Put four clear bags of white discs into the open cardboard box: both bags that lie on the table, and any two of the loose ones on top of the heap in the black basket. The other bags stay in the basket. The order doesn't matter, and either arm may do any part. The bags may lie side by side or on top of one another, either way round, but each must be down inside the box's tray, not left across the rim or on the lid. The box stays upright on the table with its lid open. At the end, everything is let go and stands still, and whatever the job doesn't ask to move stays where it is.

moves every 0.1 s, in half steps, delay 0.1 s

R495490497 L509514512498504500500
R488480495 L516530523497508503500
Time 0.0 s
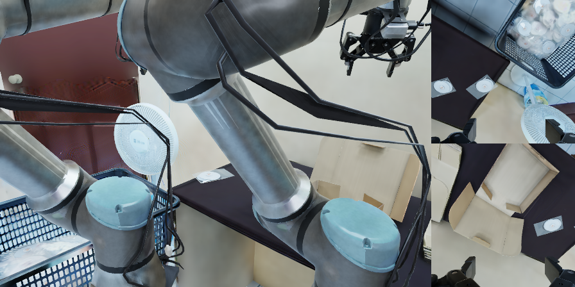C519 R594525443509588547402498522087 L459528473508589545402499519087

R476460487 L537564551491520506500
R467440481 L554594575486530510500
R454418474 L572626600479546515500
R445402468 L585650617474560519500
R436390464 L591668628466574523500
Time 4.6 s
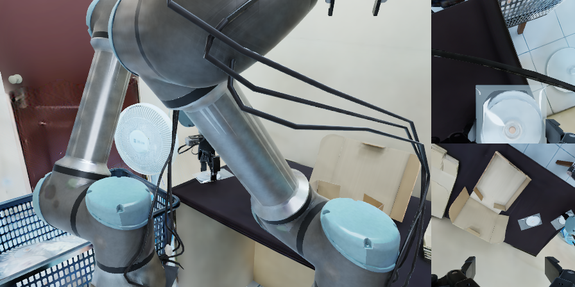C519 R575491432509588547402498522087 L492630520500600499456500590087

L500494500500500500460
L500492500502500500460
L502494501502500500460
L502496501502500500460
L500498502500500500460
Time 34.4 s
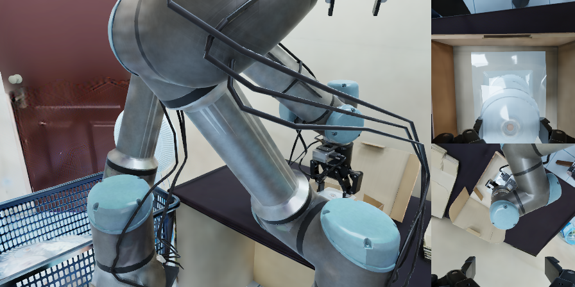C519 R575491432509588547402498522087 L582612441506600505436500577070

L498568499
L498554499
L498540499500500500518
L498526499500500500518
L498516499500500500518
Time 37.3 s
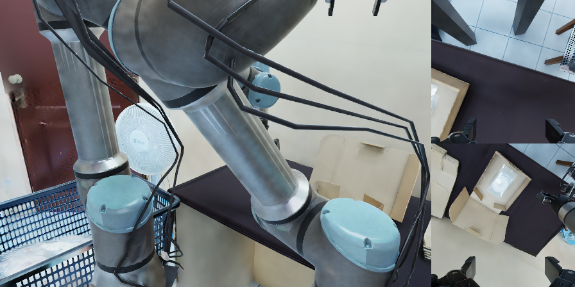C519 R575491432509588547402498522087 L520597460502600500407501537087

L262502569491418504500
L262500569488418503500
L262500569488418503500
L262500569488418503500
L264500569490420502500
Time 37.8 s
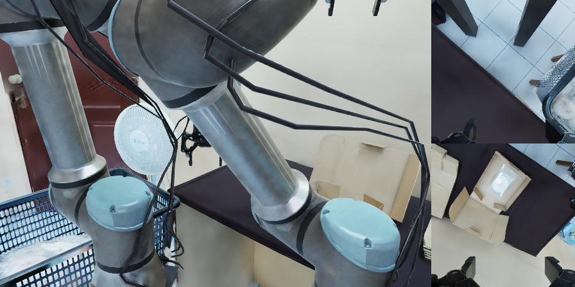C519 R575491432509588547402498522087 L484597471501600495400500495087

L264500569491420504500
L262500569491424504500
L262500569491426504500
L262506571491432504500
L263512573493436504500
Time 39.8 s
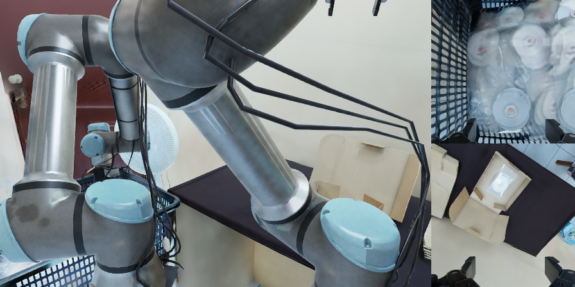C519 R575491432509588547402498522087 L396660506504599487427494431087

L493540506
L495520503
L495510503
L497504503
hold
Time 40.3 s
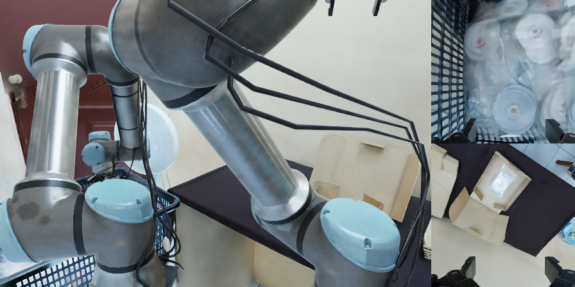C519 R575491432509588547402498522087 L395665507504599487427494431087

hold
L500496500
L500496500
L500496500
L500496500
L500496500
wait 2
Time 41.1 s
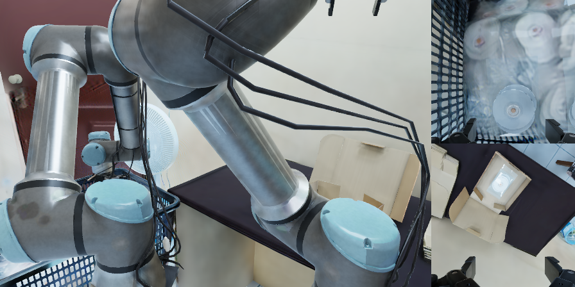C519 R575491432509588547402498522087 L395665507504599487427494431087

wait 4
L498518492499496502500
L496534484497494505500
L495558479496490507500
L495580472494486508500
L498584474494488508500
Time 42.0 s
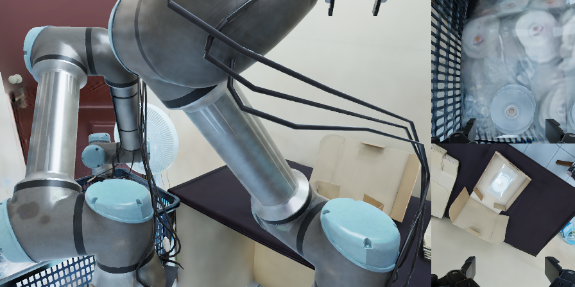C519 R575491432509588547402498522087 L394669506502599486430492429087

L499582478495492505500
L500570484497496503500
L501558487
L502540491
L503526495
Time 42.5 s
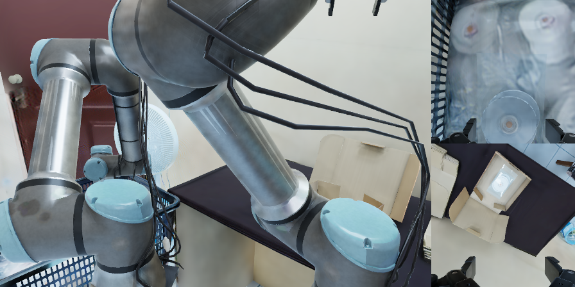C519 R575491432509588547402498522087 L394679503501599485432489427087

L501514498
L501508498
L502506500
hold
hold
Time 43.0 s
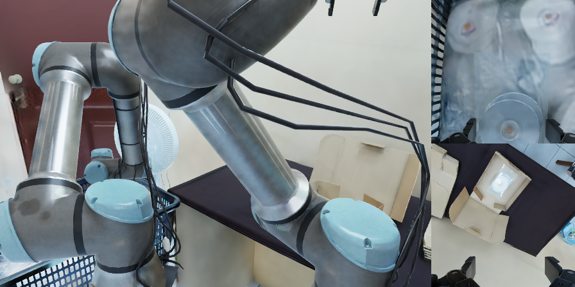C519 R575491432509588547402498522087 L394681502501599484432489427087

hold
hold
L500494500500500500491
L500494500500500500491
L500492500500500500460
L498492500500500500460
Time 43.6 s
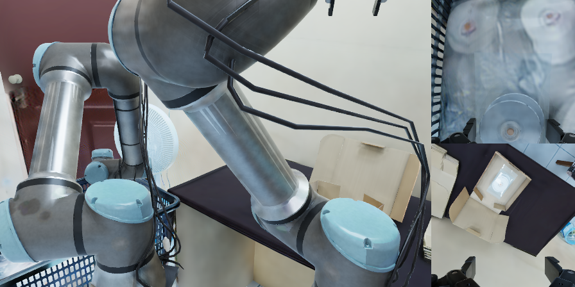C519 R575491432509588547402498522087 L394681502501599484432489427079

L498492500500500500460
L498494500500500500460
L500496500500500500460
L500496500500500500460
L498496500500500500460
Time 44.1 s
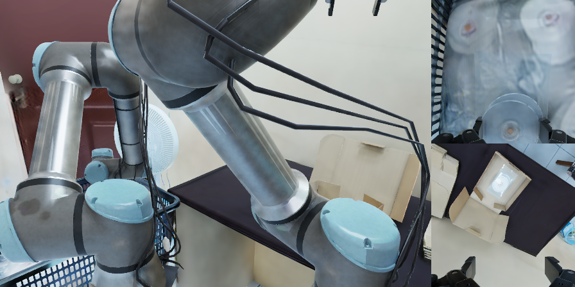C519 R575491432509588547402498522087 L394681502500599484432489427070

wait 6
L501482498
L503462495
L506416492
L509378485
L512334481
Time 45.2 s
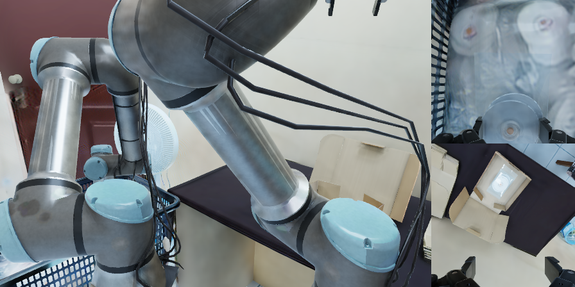C519 R575491432509588547402498522087 L394674502500599484432489427070

L515302478
L517280475
L519268475
L524264471
L530262470
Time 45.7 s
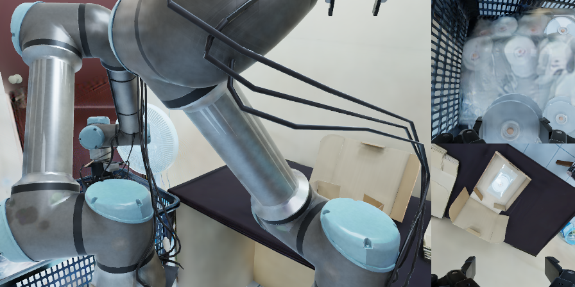C519 R575491432509588547402498522087 L396642500500599484432489427070

L552270462502502501490
L576276458
L615304449507502502490
L648330439507502502490
L679372431509504502490
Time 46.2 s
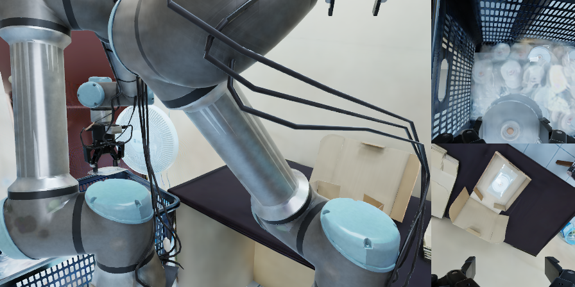C519 R575491432509588547402498522087 L406609494499599486432490427070

L701404428509504502490
L716440424509504502490
L726466423509504502490
L730484423509504502490
L733494424509504504490
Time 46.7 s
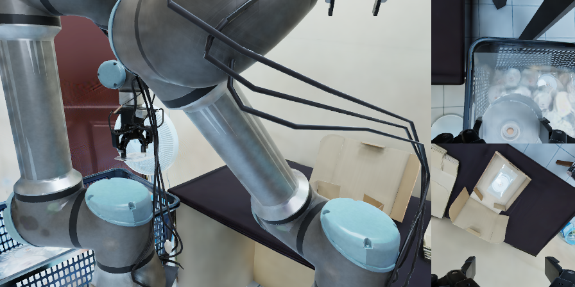C519 R575491432509588547402498522087 L438596484498600491431492428070

L733500424511504503490
L734502424511504503490
L733504424511504503490
L734504424511504503490
L734504424511504503490
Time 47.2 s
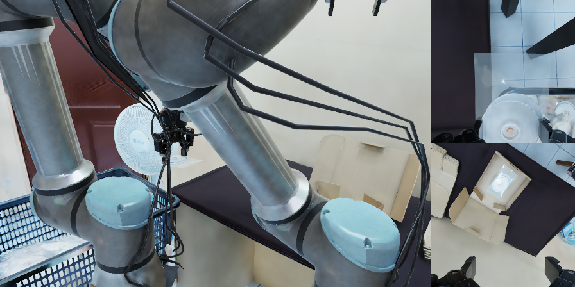C519 R575491432509588547402498522087 L473596473496600497429495429070

L734504424511504503490
L734504424511506503490
L734502424509506502490
L734502424509504502490
L736502423509504502490
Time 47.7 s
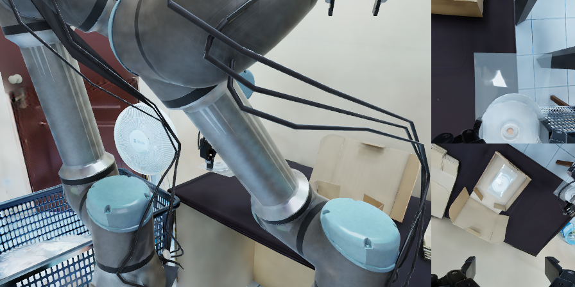C519 R575491432509588547402498522087 L508596462494600503428498431070

L736502423509504502490
L736502423509504502490
L738504423507502502490
L738504423507502502490
L725512428
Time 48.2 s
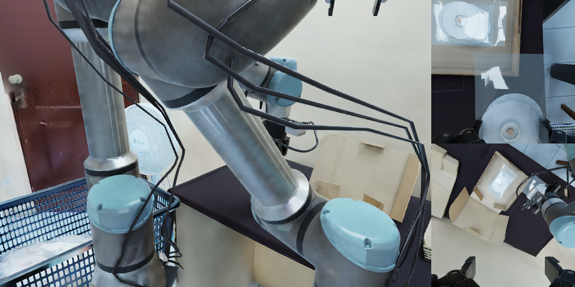C519 R575491432509588547402498522087 L544596452493600507427500432070

L714520431
L681534439
L652548448
L608554463
L574556474
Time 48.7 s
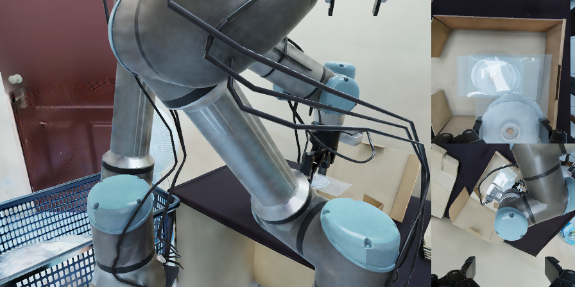C519 R575491432509588547402498522087 L572600443493599508426500432070

L543544483
L524530490
L513518493
L507510496
L503506497
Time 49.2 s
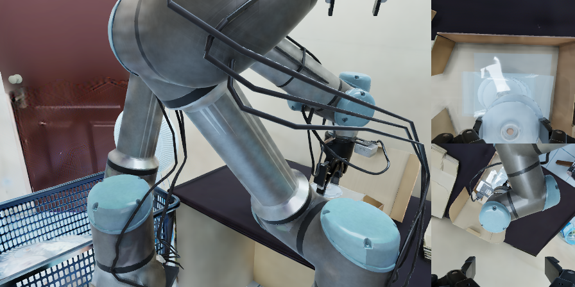C519 R575491432509588547402498522087 L577605441493599509426500432070

L503506497
L501504498
L501504498
hold
hold
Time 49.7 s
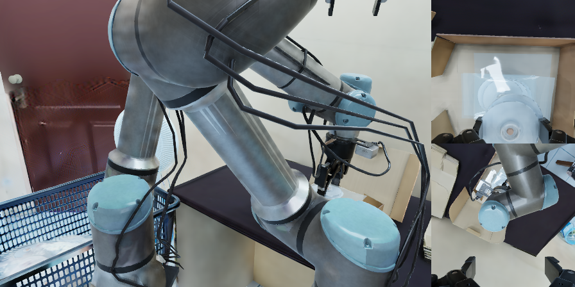C519 R575491432509588547402498522087 L577605441493599509426500432070

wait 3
L500514500
L500528500
L502548500
L502562500
L502564500
L500564500
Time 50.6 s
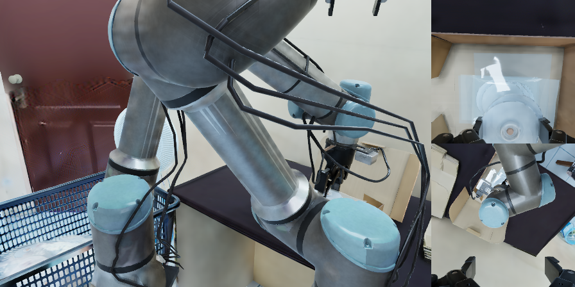C519 R575491432509588547402498522087 L578611441493599508426500432070

L500554498
L500544498
L500530498498500500517
L500522500498500500517
L498512500498500500517
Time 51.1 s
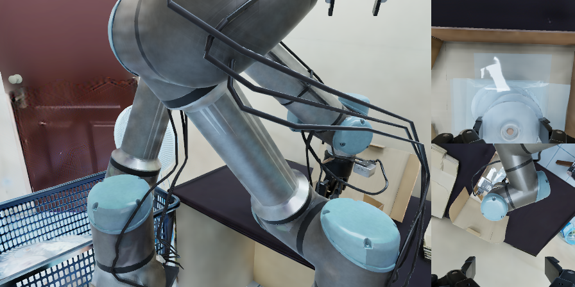C519 R575491432509588547402498522087 L578618440492599508426500432070

L499508502500500500517
L499504502500500500515
hold
hold
hold
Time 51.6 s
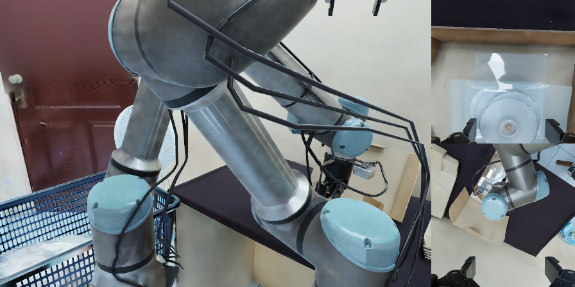C519 R575491432509588547402498522087 L578619440493599508426500432087

L498482500
L498462500
L496416501
L495374503
L469356518
L442350531
L422376542
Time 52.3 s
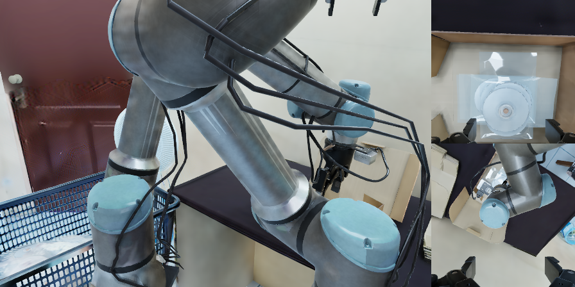C519 R575491432509588547402498522087 L575605442492599508426499432087

L409402547
L418432543
L429456536
L450474525
L468484514
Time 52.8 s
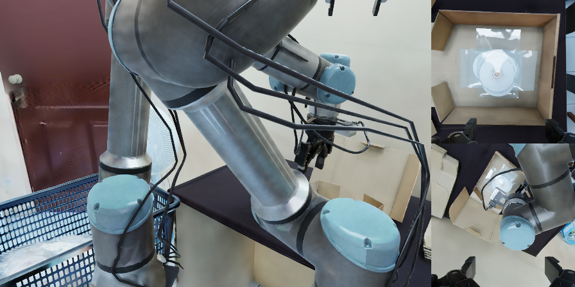C519 R575491432509588547402498522087 L564593448492599508426500432087

L481492507
L490494502
L494496501
L498496500
hold
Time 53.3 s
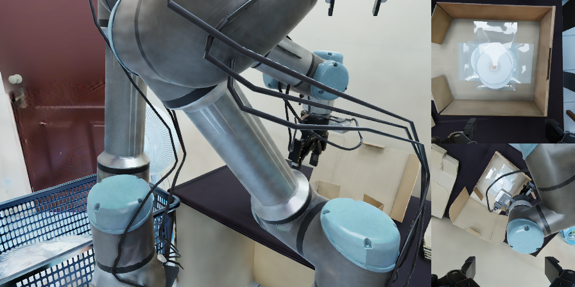C519 R575491432509588547402498522087 L562592449492599508426500432087

hold
hold
hold
hold
hold
